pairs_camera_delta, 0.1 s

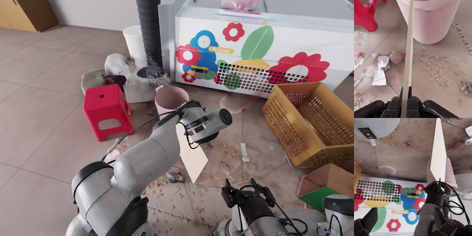R 226 226 562, 0 -31 95, -100 1 0, 89. L 79 89 915, -32 26 91, 90 -22 38, 6. Camera 1117, 0 -64 -77

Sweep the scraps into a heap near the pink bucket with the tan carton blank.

L: position x=+37 y=+6 z=-10 rotation rx=-0.5 ry=+3.2 rz=-0.7 grip=-6
